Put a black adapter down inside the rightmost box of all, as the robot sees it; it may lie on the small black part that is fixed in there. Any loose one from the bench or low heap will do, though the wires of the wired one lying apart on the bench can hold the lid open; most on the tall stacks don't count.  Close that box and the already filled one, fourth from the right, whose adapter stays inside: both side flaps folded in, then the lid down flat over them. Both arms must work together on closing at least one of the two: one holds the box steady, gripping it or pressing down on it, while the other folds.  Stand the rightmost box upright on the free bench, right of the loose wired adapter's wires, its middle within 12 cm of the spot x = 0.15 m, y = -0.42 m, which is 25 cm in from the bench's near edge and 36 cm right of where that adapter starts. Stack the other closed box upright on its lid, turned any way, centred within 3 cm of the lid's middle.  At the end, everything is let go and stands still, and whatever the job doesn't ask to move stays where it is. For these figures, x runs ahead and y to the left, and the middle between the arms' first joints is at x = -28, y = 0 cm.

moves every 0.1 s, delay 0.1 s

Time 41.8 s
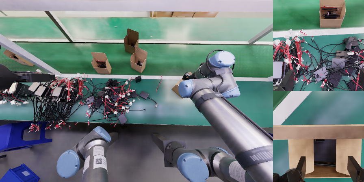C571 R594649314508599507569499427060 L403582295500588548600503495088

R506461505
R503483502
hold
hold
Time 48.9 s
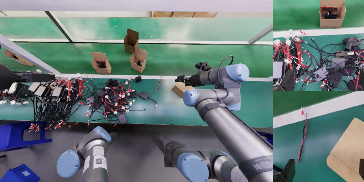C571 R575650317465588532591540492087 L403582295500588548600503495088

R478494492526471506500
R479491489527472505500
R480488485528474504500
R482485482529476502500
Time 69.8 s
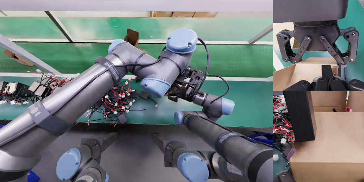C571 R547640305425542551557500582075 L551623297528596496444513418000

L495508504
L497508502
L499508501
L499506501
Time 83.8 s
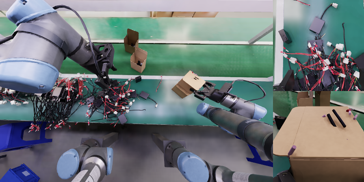C571 R597645311436539567572500569075 L471603301534594499497500400088

R499504499
R500503500499500500514
R500502500499500500512
R500502500499500500512
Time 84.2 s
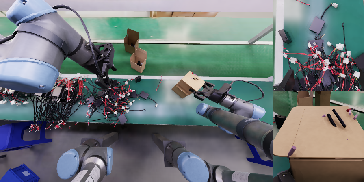C571 R597646311436539566572500569078 L471603301534594499497500400088

R500500500500500500510
hold
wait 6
R507493492
R514487484
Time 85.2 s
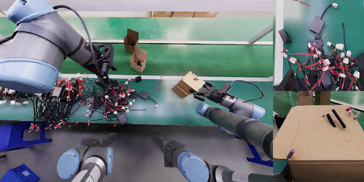C571 R598646310436539566572501569087 L471603301534594499497500400088

R522479476
R523478474
R525471473
R526466473
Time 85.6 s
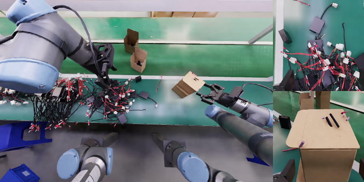C571 R607637300436539566572501569087 L471603301534594499497500400088

R527462472
R527462471
R517475482
R507489493
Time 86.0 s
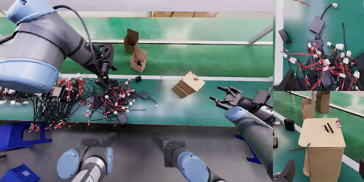C571 R615625291436539566572500569087 L471603301534594499497500400088

hold
hold
hold
hold
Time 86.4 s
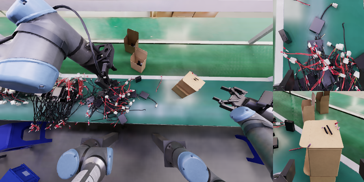C571 R615625292436539566572500569087 L471603301534594499497500400088

hold
hold
hold
hold
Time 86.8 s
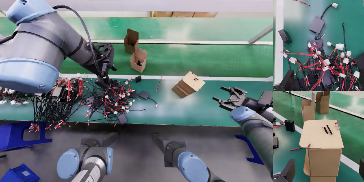C571 R615625292436539566572500569087 L471603301534594499497500400088

hold
hold
hold
hold
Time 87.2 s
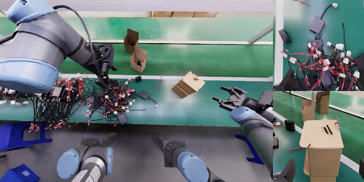C571 R615625292436539566572500569087 L471603301534594499497500400088

hold
hold
hold
hold
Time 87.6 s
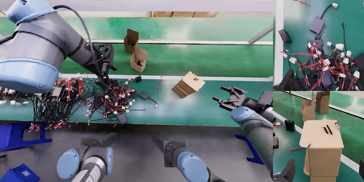C571 R615625292436539566572500569087 L471603301534594499497500400088

done
